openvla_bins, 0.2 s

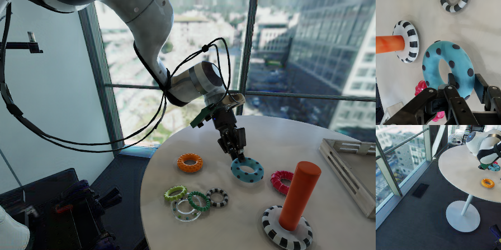R 163 110 599, 29 93 -25, -31 33 89, 30. Camera 432, 0 -88 -47

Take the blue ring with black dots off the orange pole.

128 132 130 128 128 127 1
